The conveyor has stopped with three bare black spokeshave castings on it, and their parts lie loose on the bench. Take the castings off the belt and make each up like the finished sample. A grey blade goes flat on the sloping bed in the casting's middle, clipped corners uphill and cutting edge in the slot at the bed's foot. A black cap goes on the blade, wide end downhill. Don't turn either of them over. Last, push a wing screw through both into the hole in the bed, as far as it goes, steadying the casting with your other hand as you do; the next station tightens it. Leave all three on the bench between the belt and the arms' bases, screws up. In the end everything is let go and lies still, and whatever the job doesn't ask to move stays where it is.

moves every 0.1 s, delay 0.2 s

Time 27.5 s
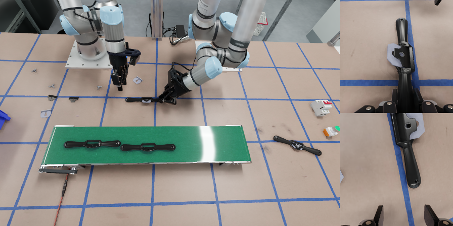C560 R448666378500594467490467406055 L495675368433574498497500600024

R417506530524385521500
R419506530523386517500
R421506530523388514500
R429506528522398510500
R437505526520409507500
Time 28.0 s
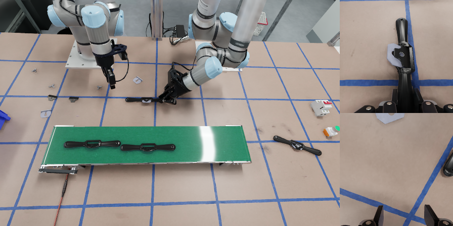C560 R434667382499598481553484417055 L495675368433574498497500600024

R449504522517423504500
R460502518514438502500
R470501515511453501500
R480501510507468500500
R489500506504482499500
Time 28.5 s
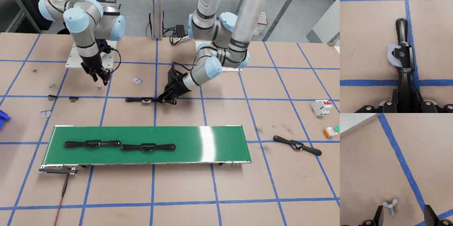C560 R422668386499600494591499459055 L495675368433574498497500600024

R494500503502491499500
R497500502501496500500
hold
hold
hold
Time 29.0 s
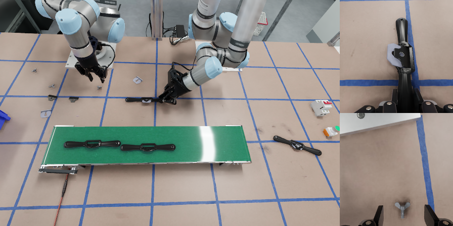C560 R417668388500600500599500485055 L495675368433574498497500600024

hold
hold
R501506499500500500481
R501513499500498500481
R501521498500497500481
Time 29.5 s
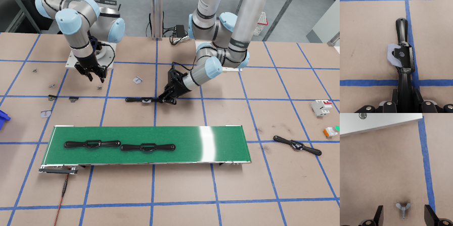C560 R417668389500600500599500486055 L495675368433574498497500600024

R501527500500497500490
R500525500500497500488
R500521500
R500514501
R500509501
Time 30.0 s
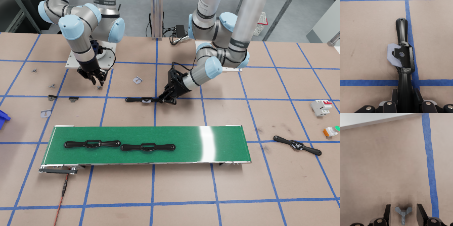C560 R417674388500600500599500488036 L495675368433574498497500600024

R500505501
R500503501
hold
hold
hold
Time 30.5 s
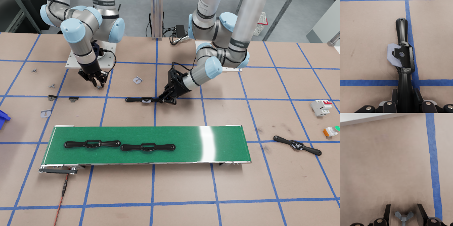C560 R417677388499600500599500489036 L495675368433574498497500600024

hold
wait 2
R500500500500500500464
R500500500500500500464
R500500500500500500464
hold
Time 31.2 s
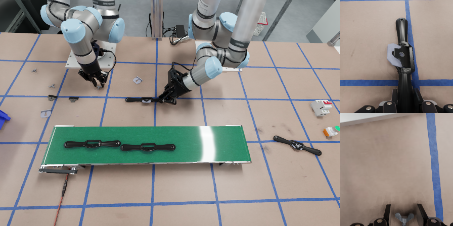C560 R417677388500600500599500489036 L495675368433574498497500600024

R501491499500500500472
R502483499501500500476
R518476490507499500476
R534472482514498500476
R550473473521497500490
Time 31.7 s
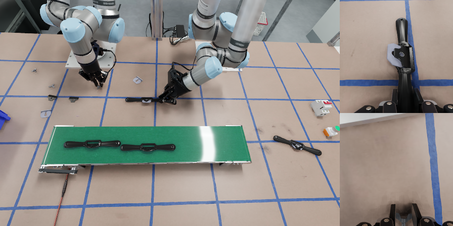C560 R417676388500600500599500489024 L495675368433574498497500600024

R562476467526496500490
R570479463530495500490
R575482461531494500490
R577484461532494499490
R578485461533494499490
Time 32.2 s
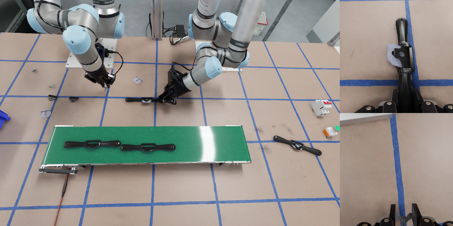C560 R431668380500598521600502492024 L495675368433574498497500600024

R579486461533495499490
R579486460533495499490
R578485460532495498490
R577485460532495498490
R570486464529496498490
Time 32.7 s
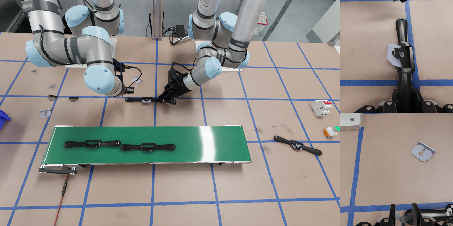C560 R454663368499585553600502499024 L495675368433574498497500600024

R564487468527497498490
R550490475521498498490
R539492481516498498490
R525495488510499499490
R515497493506499499490
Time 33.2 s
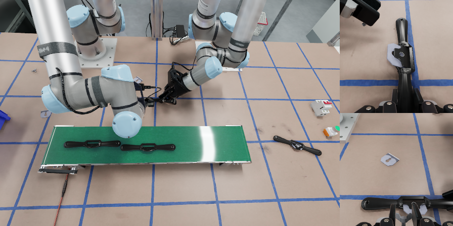C560 R474659358499566575600499503024 L495675368433574498497500600024

R508498497503499500490
R504499499
R502500500
hold
hold
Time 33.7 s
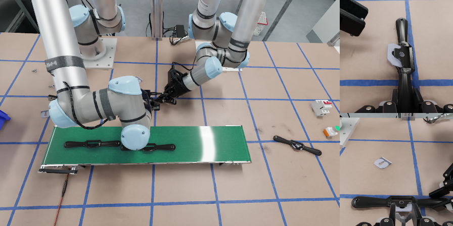C560 R478658355498561579600498504024 L495675368433574498497500600024

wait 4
R500504508
R499508517
R499515531
R499519543
R499523545
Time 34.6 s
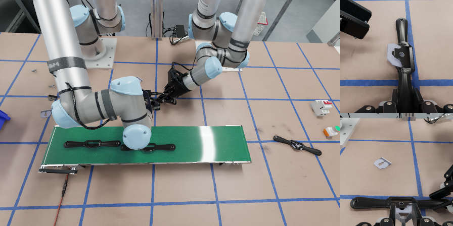C560 R479659356498561580600498504024 L495675368433574498497500600024

R499525543
R499523536
R500520529
R500514519
R500509512
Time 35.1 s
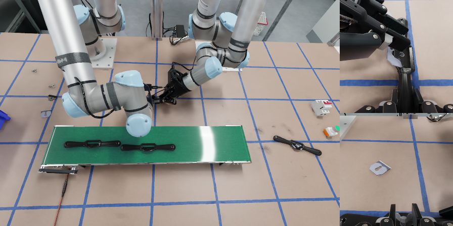C560 R478665368498561580600498504024 L495675368433574498497500600024

R501506505
R501504501
R501504499
R501504497
R501504498
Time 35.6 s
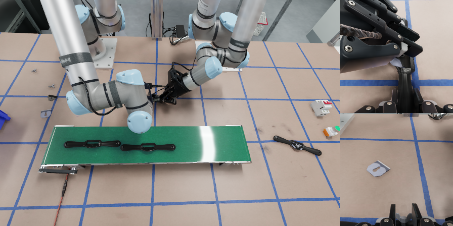C560 R478669373498561579600498504024 L495675368433574498497500600024

R500503498
R500501497
R500499496
R501498495
R501497494
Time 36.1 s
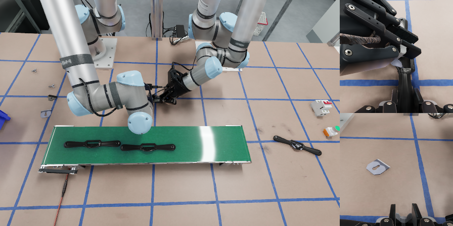C560 R478670372498561579600498504024 L495675368433574498497500600024

R500497495
R500498496
R500500497
R500501497
R500502497
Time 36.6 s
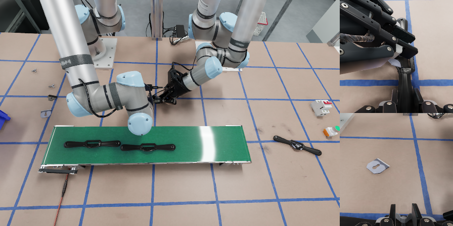C560 R479669371498561579600498504024 L495675368433574498497500600024

R500503497
R499503497
R499502498
R500502498
hold
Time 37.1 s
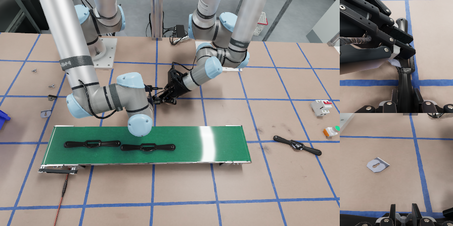C560 R479670370498561580600498504024 L495675368433574498497500600024

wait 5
R500500499
R500501499
R500502498
R500503497
R500503497
R500504497
R500503498
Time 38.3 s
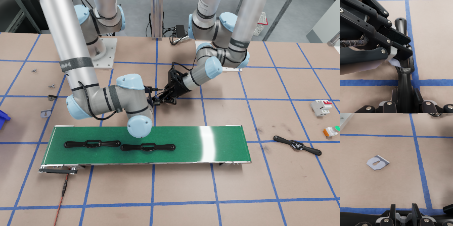C560 R479671369498561579600498504024 L495675368433574498497500600024

R499502499
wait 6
R500502500
R500502499
R500502499
R500502499
R499502499
R499502500
R499502500
R499502500
R499502500
R499502500
R499502500
R499502500
R499502500
R499502500
R499502500
R499502500
R499502500
R499502500
R499502500
R500501500500500500526 L500500500500500500521
R500500500500500500526 L500500500500500500521
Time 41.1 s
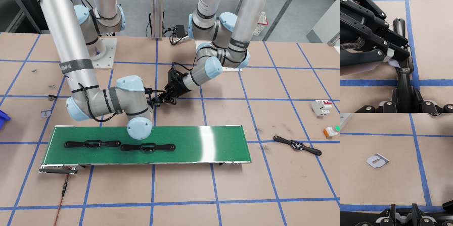C560 R479671368498561579600498504024 L495675368433574498497500600024

R500500500500500500526 L500500500500500500521
R500500500500500500526 L500500500500500500521
R500495494500500500525 L502493500500500500521
R499489490501500500511 L505487500500500500507
R496481493496491489500 L503473490
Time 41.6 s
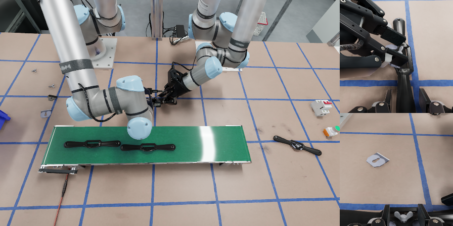C560 R479671368498561579600498504045 L495675368433574498498500600042

R492475498491482479500 L501461480
R488473510484470467500 L489457457
R485473521479460458500 L478456438
R483477530476451454500 L466458424
R482481536474445453500 L459461415
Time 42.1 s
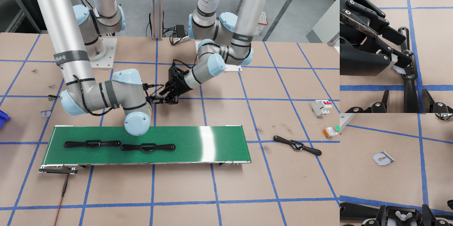C560 R477666367499566575597484516050 L495667364433574499498500600045

R482487539473440455500 L452465411
R481491540473437458500 L448467409500499499500
R481496541473434462500 L443471410
R481501541473432466500 L440474411
R481506541473430470500 L435480415
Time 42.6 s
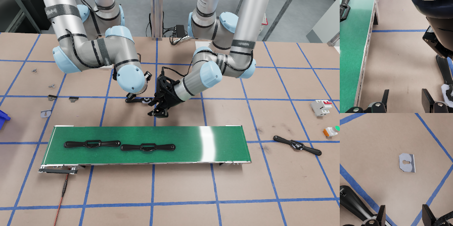C560 R472661376499585553556456570050 L483656339433574498498500600045

R481511541472429474500 L432485418
R481516540473428479500 L435491429
R481519539473429483500 L439495439
R483520536475434488500 L451499454
R484520532478440492500 L462501466
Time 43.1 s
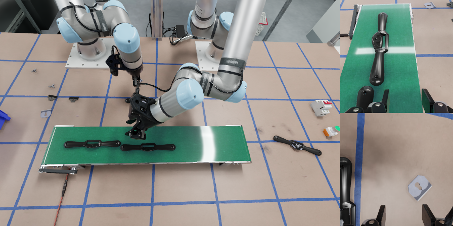C560 R467663388499597526481475595050 L464650314433574498497500600045

R488517525482453495500 L475501478
R490514519487465497500 L485501487
R494509513491478499500 L492501493
R496505509495487500500 L497501496
R497503505497493500500 L499501498
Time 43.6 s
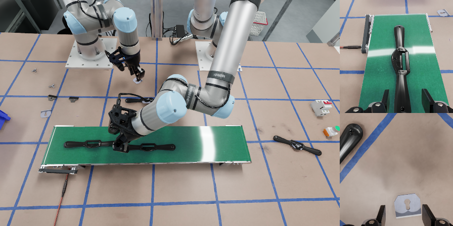C560 R463668397500600504430498572050 L453649304433574498497500600045

R498502503499496500500
R499501502
R499501502
hold
hold
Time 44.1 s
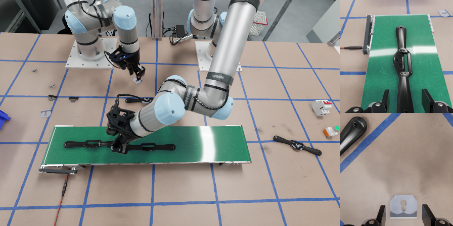C560 R462669398500600500424500565050 L452650304433574498497500600045

hold
hold
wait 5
R500506499 L497505499500499500485
R499513498 L495511500500499500485
R499519498 L493518500500499500485
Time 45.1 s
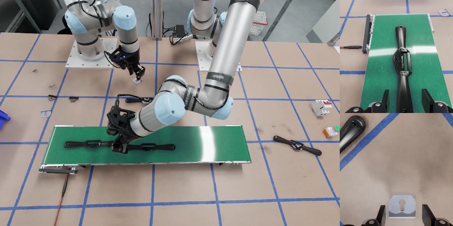C560 R462669398500600500424500565050 L452650304433575498497500600045

R499524498500501500500 L492525501
R499522499 L493525501501500500491
R499519499 L494523501
R499515500 L496517501
R499511500 L497512501
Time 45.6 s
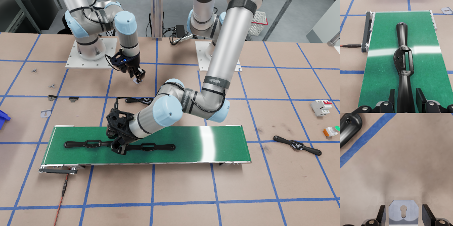C560 R462674398500600500424500565050 L451654303433574497496500600031

R499507500 L498507501
R499504500 L498505501
R499502500 L499503501
hold
hold
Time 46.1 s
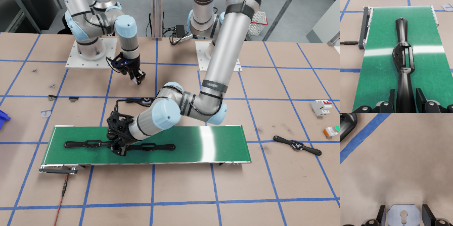C560 R462677398500600500425500566050 L450657304433574498496500600031

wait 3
R500497499
R500493499
R501493500
R501494499
R501498499
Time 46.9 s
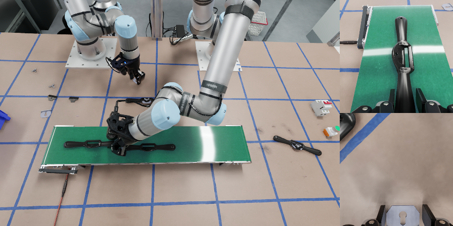C560 R462677398500600500425500566050 L450658304433574498496499600031

R501502499
R501504500
R501505500
R500504500
R500503500
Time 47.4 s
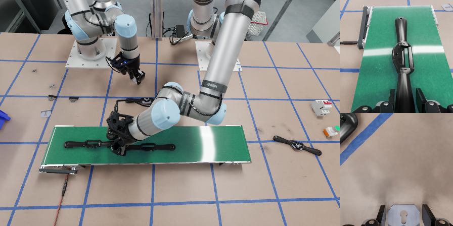C560 R462677398500600500425500566050 L450658304433574498496499600031

R500501500
hold
hold
hold
R500500500500500500486 L500501500500500500469
R500500500500500500486 L500502500500500500469
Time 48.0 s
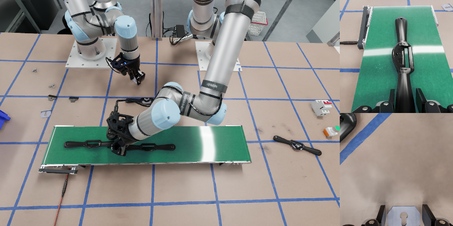C560 R462678398500600500425500566050 L450658304433574498496499600031

R500500500500500500486 L500502500500500500469
hold
R500500500500500500492 L500502501500500500475
R500500500500500500493 L500502501500500500475
R500500500500500500493 L500502501500500500475
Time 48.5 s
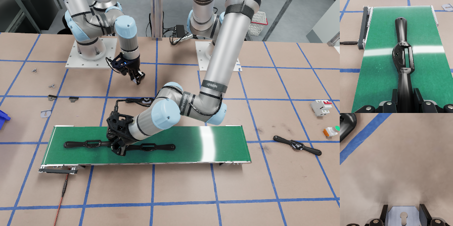C560 R462678398500600500425500566043 L450657304433574498496500600024

hold
hold
hold
hold
hold
hold
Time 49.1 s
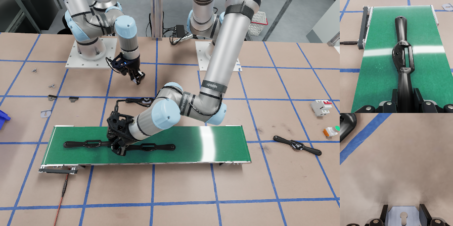C560 R462678398500600500425500566043 L450658304433574497496500600024

hold
R500491499500500500460 L500490502
R499482499 L499481503
R494476493496498502490 L498474528500507499490
R489473487492496503490 L495466551500513499490
R483475481489494505490 L493483576499519499490
